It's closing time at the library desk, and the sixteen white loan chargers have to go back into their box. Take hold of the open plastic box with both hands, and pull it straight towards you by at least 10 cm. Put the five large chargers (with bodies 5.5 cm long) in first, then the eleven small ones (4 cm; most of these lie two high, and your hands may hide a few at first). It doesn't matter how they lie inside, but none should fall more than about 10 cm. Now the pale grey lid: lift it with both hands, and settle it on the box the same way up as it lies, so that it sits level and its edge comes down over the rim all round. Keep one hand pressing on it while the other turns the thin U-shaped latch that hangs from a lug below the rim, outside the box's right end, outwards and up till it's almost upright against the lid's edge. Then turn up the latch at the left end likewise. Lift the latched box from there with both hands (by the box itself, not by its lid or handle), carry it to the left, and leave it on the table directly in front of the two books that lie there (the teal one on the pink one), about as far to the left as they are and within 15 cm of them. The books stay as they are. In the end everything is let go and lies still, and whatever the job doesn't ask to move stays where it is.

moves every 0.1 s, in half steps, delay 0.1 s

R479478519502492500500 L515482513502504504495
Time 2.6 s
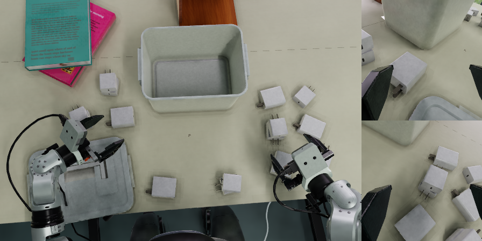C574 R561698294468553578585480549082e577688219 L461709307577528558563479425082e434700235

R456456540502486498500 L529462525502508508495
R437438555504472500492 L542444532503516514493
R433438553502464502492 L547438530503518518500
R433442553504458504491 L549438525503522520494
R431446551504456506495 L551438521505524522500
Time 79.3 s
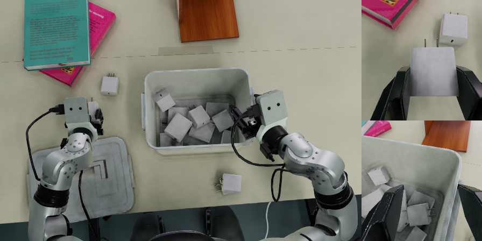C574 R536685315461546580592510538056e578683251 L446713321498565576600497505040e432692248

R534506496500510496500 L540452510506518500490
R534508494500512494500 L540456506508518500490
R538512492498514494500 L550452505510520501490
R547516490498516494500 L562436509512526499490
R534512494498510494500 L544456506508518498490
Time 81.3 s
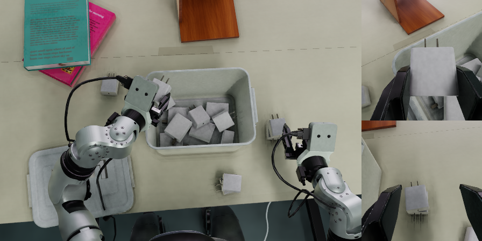C574 R569698304500552585600506497061e578690228 L492687322543553573587498450040e444682268

R552542467490522495500 L552532497488508505490
R550542464490522495500 L550536499488508505490
R548544462492522496500 L546540500490504507490
R546544462490522495500 L546540500492504508490
R542542464492522494500 L542536500494504506490
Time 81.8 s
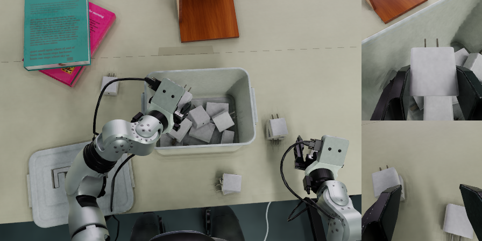C574 R578705298512556582598505482061e574692220 L503695321545561565584497445040e451684271

R536538468492518496500 L536530504496502504490
R528534469492514496500 L530522504498502502490
R517524477492508496500 L520512503
R513524479492508496500 L516506503
R511526481492506496500 L518506501500500500490
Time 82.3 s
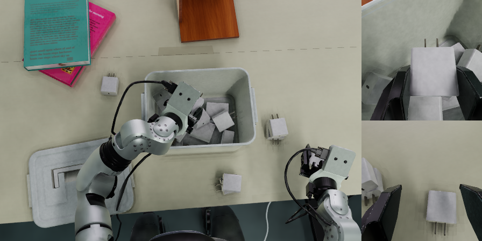C574 R584710293524556579595504469061e570694215 L510703320544566561583497444040e456685272

R511528479492506496500 L518510501
R511524481494506496500 L516510501
R509524480494506498500 L514506503
R509524480492506498500 L514508501
R509524480492504498500 L516508501500502498490
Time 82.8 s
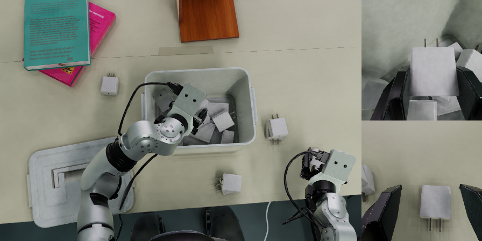C574 R586713291528556578593504464061e568695213 L512706320543567561583498444040e458686272

R507522482492502498500 L512504501
R505518484492502498500 L508498500
R503514488492500498500 L506494500
R503512488492500498500 L506494500
R503514488492500498500 L506494500
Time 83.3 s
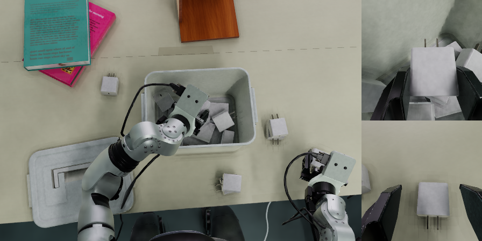C574 R587715290529557577593504463061e568695212 L513707320544567560582498443040e459687272

R503514486492500498500 L506494500
R503510490494500498500 L504494500
R502504494 L502496500
L502496500
hold
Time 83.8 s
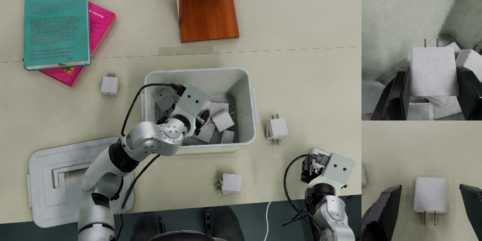C574 R587716289529558576593502463061e568695212 L514707320544567560582497443040e459687272

hold
hold
R502522504 L502498500500500500516
R505542510 L502498500500500500516
R507556514502502500495 L482484503500498500512
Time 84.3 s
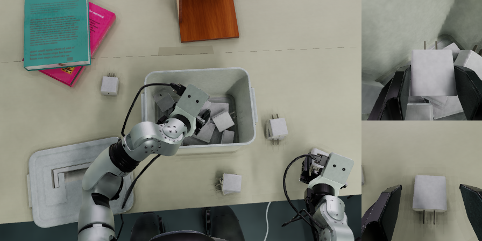C574 R587718289529559575593501463061e568695212 L514706320544566560582497443048e459686272

R507558514500502500495 L464468506
R501536512502500500468 L448452507504496498500
R500516506502500500471 L448444507506496496500
R498502504502500502483 L454452506506496494500
R498500502502500502487 L452452508506494494500
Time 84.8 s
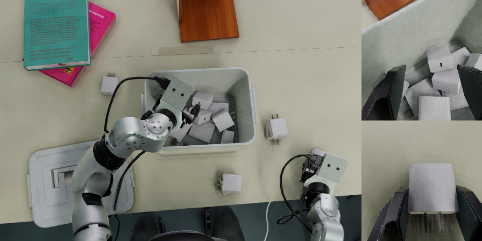C574 R589727290530559575593500462041e566697212 L506699322543564563584498445055e454684272

R498500502500500502487 L445452511506492494500
R500500502500500502487 L439450515506490494500
R492478510500496502490 L441458515506488492500
R483458515500490502490 L443466515506488492500
R467440528502480504490 L453478512504490494500
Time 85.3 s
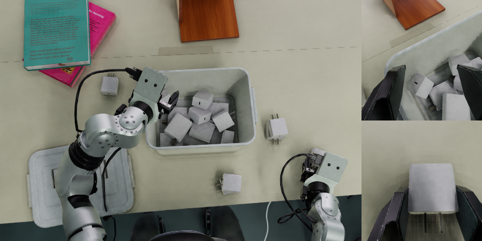C574 R588726291529560574593501463041e567696214 L493688326540558571588497453055e447679271

R454436538504472504490 L461490510502490496500
R458446534504474504490 L470498508500492498500
R454452532504474504490 L470502508500492498500
R450450536504472504490 L467502510500492498500
R446446537506470504490 L467504510500490498500
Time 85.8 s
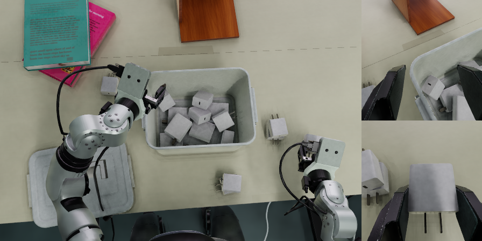C574 R580714299514559579598503481041e573694220 L486684328538555575590496457055e443679269

R446448535504472504490 L467502510500490498500
R444448533504472506490 L467506510498490500500
R444448535504472506490 L465506510498488500500
R442452531504472506490 L465510510498488500500
R440452529504472506490 L465512510498490498500
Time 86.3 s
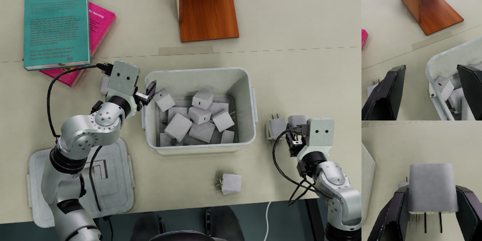C574 R568702307493556582600506504041e578690231 L481684329534554577592496462055e441678268

R440450529504472506490 L465514510498490498500
R459466518502480506490 L474512509498492500500
R457466516500480506490 L472512509498490500500
R447462517500478508490 L467514510498490500500
R443454521502476508490 L465514510498490500500
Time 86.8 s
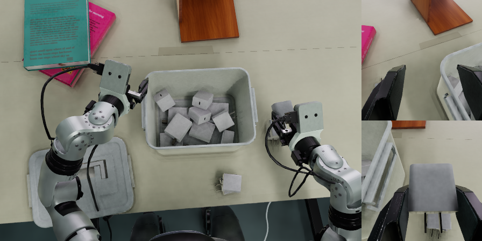C574 R557693313476554581597510522041e580686241 L476685331531553579594495466055e439679267

R445468515498478508490 L463518512498488500500
R445472513498480508490 L459524512496486500500
R437476511494478508490 L457528512496486500505
R435482509492478508490e496470538 L455530512496486500505
R434490507490478507490e494472538 L459532512496488500500
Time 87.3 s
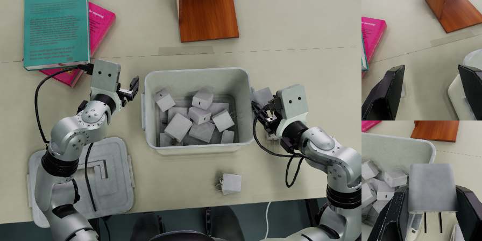C574 R543686316460553575591515538041e579681251 L470689333526554580596494473058e438680265

R432500503486478507490 L459534512494488502500
R432506503486478507490 L463536510494488504500
R434516499484480505490 L463540510494488504500
R436524497484482501490 L464542508494488504500
R436526497484482499490 L464542508494488504500
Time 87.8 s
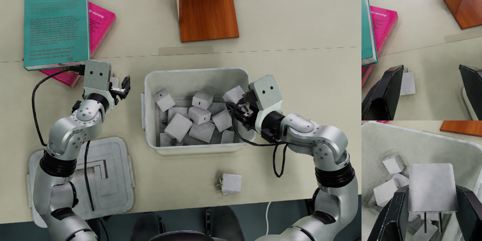C574 R529688317447559561583522551041e575678260 L463695336520556580598494480060e437682263

R440526497484484499490 L466544508494490504500
R444530495484486497490 L468544506494490504500
R444530495486488497490 L472546507494492504500
R442526495488488497490 L474546505494492506500
R442526493490488497490 L476548505494492506500
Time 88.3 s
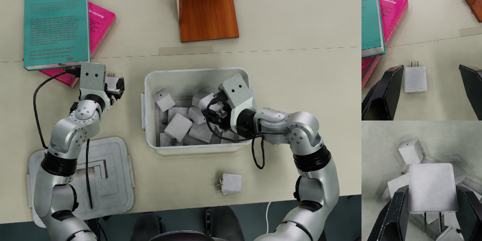C574 R516696315442567546577528557041e568679267 L458703337515559580599495485060e437684262

R444524495492490496490 L478548503494492506500
R448522493494492496490 L480546503496494504500
R452516496496494498490 L484542501496496504500
R462510500 L486536499498496504500
R474498505 L488524499
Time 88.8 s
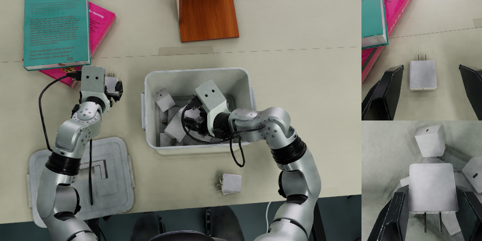C574 R505704312441573536574530560041e561682270 L456711338512561579599496488060e437686261

R478492505 L490522497
R478492503504500500490 L490522497
R476492499 L490522497
R476490499 L490520497
R476488501502498504490 L490520497
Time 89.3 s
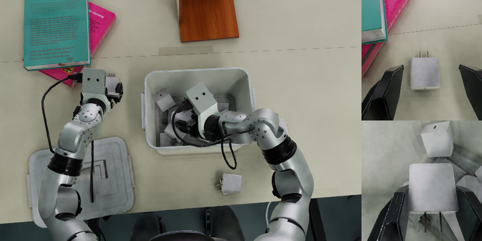C574 R501707311443574536575529560041e558684271 L455714339511560579599497489060e438687261

R476490499 L492520498496498502500
R476488501 L490522497496496504500
R482486503 L492518498
R486484503 L490512497
R490482505 L490510495
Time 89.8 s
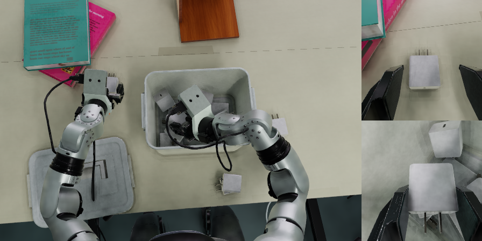C574 R498708310442574535574530560041e557685271 L456716339511561579599497489060e438688261

R490482503 L490508495
R490482503504498504490 L490510495
R490482503504498504490 L492510496
R494486504 L492506498
R496490502 L494504498
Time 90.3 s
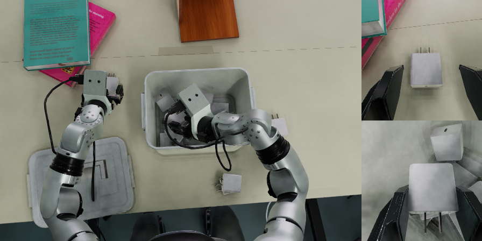C574 R498707311442573536574529561041e556684272 L455716339510562578599497490060e438688260

R498494502 L496504500
R500496502
hold
hold
hold
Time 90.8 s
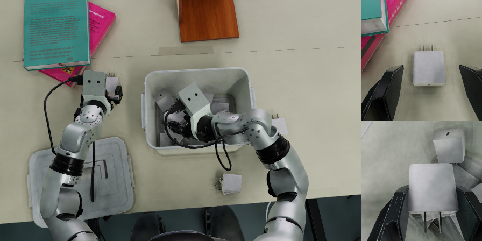C574 R497706311441572536573530561041e556684272 L454717338509562578600498490060e438688260

hold
R500502500500500500516 L499518512
R500502500500500500516 L499538524500502498500
R520486507502500500512 L499552526500502500494
R539472512504502500500 L497554522502502502494
R557458513510502505500 L499536512502502502469
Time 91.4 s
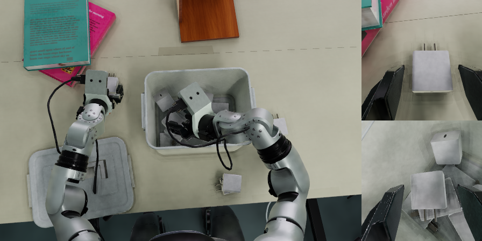C574 R499704312441572537574529561056e557683272 L454724341510563577599497490056e441689262

R556450507514502509500 L498514506502500502472
R550452505516502509500 L502500502502500500484
R554458501516506507500 L504500502500500500487
R560458501518508507500 L506500500500502500487
R550468499516506505500 L504500500500502500487
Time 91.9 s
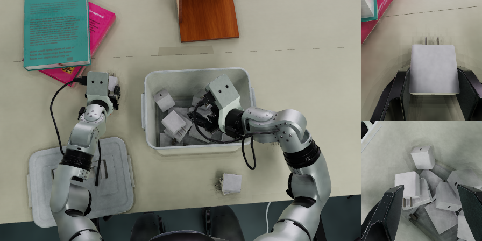C574 R512694315440564547575527560056e566680268 L454727342509562578599498490040e442690263

R548468500514508505500 L506476500
R554472501514512505500 L508452498500504500490
R554478501510512503500 L518428499502510496490
R542484498508508502500 L526414499506514494490
R530490500506506500500 L526428497504512494490
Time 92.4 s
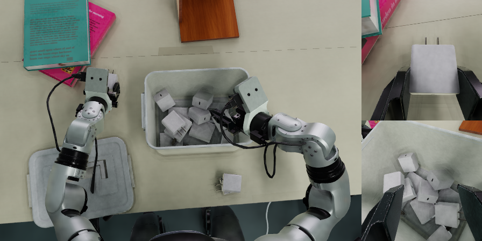C574 R523688315441557557578523557056e574679261 L455720342512562578599499486040e440687263

R528496499504506500500 L530430494504514494490
R530496500504508498500 L536426492504516492490
R534498500502508498500 L538416492506518492490
R524500499502506498500 L530442494504512492490
R524500501502506498500 L533444490504514492490
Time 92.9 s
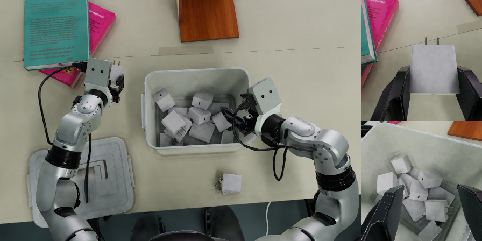C574 R529685315443555562581522555056e576678258 L461705341522559578597497475040e438682264

R528502499500508498500 L541440486504516492490
R534502500500508498500 L551424485506520492490
R524502499500506498500 L537446488504514492490
R526504499500506498500 L539454484502514492490
R532506498498508496500 L549452480502516492490
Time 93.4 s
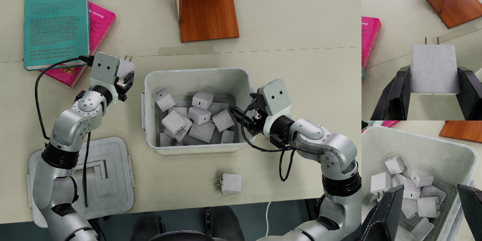C574 R533685315446554565583521552056e578677255 L469694338533557576593494464040e438678266

R534508498498508496500 L553450481502516492490
R538508498498510496500 L553458479502516494490
R544510496498512496500e518490471 L553466477500516494490
R550510497498514494505e518488469 L561470473500518494490
R548508496498514494505 L563476473498518494490
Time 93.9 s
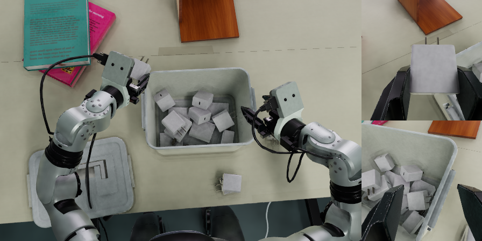C574 R541686314451555568587520546057e580677251 L481687334543555572588492454040e440676268

R546510496498514494500 L564484471498518496490
R548516494496514492500 L563490473498516498490
R548520494496514492500 L563498473498516498490
R548522492494514492500 L563504475498516498490
R546526492495514490500 L561514475498516500490
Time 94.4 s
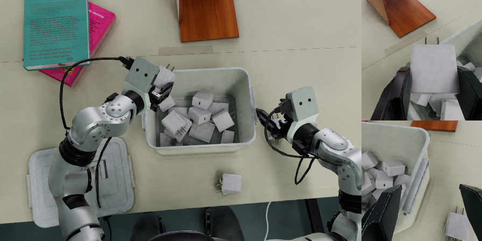C574 R550688313460558571591517537060e582676246 L494685328552555565582490443040e446677271

R543530490495514490500 L561518475498516502490
R539536488495514488500 L559522479498514502490
R535538488495514488500 L557526481498512502490
R533540488495514488500 L555530485498510502490
R529542487495514488500 L551534487498508502490
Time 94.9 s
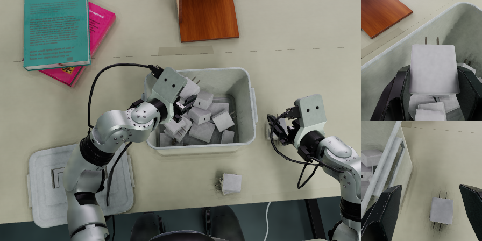C574 R557693311469562572595513529060e583678242 L507690323558558558575490435040e451679273

R523544487495512488500 L551538491498508502490
R519546487495510488500e499510476 L548540492498508504490
R515544487495508490500 L546538494498506502490
R509542488496506492500 L538534496498504502490
R506534492498506492500 L532526500
